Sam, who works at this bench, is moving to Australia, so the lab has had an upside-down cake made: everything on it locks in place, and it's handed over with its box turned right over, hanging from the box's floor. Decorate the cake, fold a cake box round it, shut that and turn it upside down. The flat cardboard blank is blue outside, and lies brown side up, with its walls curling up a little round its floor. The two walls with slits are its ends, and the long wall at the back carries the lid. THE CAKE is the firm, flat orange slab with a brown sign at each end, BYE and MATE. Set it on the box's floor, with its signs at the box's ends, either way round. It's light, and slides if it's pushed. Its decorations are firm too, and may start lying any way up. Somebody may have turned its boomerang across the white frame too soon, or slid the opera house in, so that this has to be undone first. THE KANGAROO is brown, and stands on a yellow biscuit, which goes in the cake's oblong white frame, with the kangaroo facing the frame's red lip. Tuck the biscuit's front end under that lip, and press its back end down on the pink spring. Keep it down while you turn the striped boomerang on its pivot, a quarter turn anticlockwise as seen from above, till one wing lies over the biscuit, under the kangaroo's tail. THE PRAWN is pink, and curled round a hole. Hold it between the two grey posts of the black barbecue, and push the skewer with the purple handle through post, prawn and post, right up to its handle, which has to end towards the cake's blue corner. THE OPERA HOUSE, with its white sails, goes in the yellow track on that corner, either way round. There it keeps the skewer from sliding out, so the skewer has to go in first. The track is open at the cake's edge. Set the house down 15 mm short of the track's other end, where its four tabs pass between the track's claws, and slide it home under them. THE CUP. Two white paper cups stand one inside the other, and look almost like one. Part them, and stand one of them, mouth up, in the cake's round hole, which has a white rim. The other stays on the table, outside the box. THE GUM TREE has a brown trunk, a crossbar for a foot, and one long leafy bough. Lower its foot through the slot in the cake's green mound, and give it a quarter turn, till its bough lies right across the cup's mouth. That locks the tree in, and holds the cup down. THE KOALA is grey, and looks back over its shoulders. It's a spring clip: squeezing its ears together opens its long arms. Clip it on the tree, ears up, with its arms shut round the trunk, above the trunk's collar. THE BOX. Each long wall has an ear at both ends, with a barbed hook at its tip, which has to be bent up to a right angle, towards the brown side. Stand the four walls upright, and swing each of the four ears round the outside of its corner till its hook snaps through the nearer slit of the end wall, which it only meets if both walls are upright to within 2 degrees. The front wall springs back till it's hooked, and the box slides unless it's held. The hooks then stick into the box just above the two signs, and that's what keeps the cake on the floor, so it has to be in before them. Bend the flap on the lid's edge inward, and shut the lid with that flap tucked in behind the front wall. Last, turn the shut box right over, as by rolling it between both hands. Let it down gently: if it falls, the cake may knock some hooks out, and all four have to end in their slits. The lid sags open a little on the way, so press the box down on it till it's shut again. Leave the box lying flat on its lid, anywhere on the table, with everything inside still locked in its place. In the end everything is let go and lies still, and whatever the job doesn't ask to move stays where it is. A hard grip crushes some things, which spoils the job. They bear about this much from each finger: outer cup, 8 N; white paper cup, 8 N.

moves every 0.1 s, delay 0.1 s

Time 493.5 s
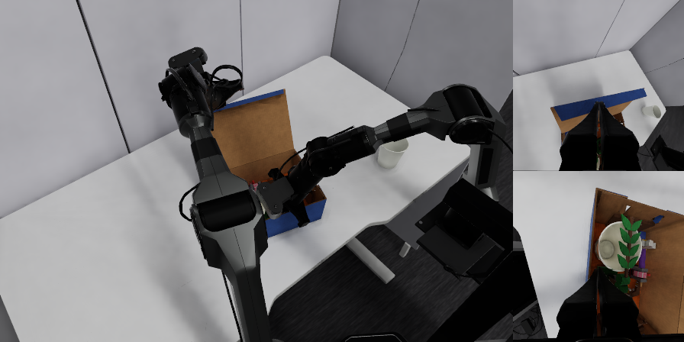C550 R509699389458591500454479586000 L478651435518570569592462514000

R490499505 L475520528500489486500
R490498506 L492514513498495491500
R493499506 L506504503498500496500
R495499505 L512498501
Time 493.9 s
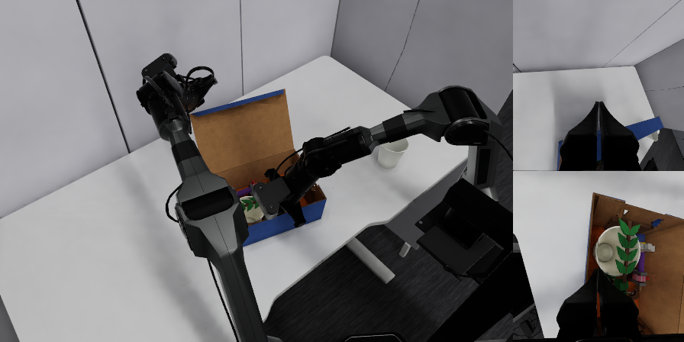C550 R507699389458591500454479586000 L466657443517567572583451526000

R501498504 L512499500
R505496504 L512501500
R507489504 L511501500
R505479504 L509501500
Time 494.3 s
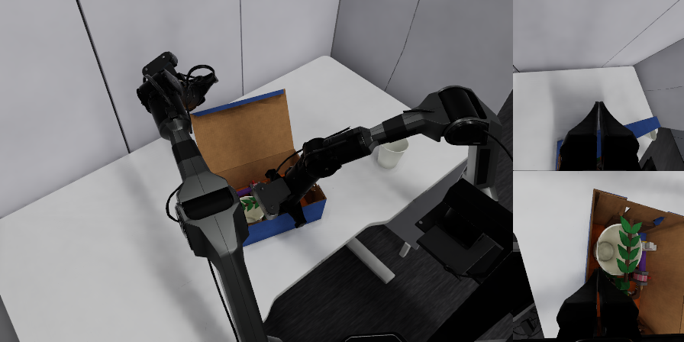C550 R508700389459591500454479586000 L467656443518567572583450526000

R503471504 L505501500
R502467503
R500474504
R498482504
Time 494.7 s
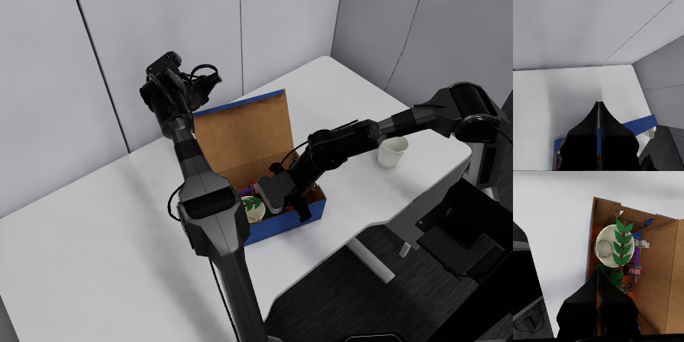C550 R510693389459591500454479586000 L469657444519567572583450525000

R498490503
R498492504
R497492504
R497492504
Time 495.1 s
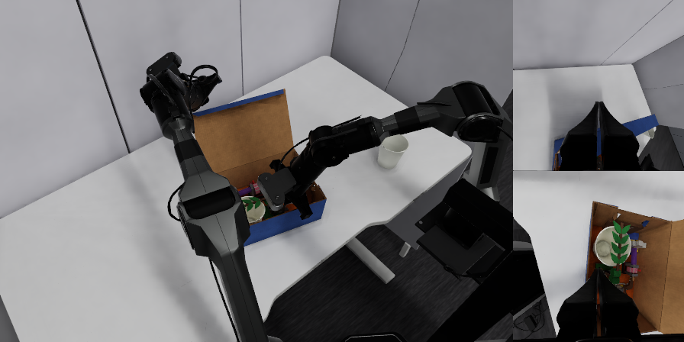C550 R510691389459591500454479586000 L469657443519567571582449525000

R497494503
R498496502
R499498501
hold
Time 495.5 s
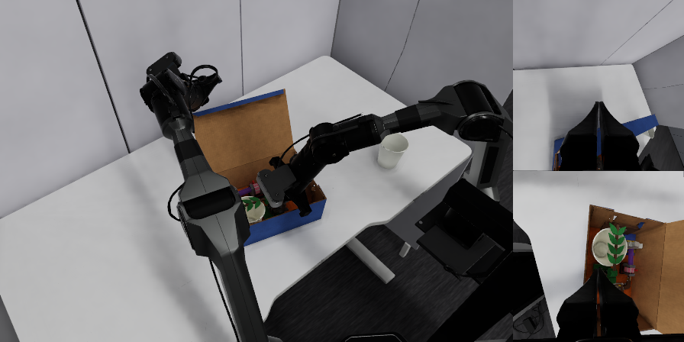C550 R509690390457590500455479587000 L469657443519567571582449525000

hold
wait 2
R493501496
R486502491
R481505487
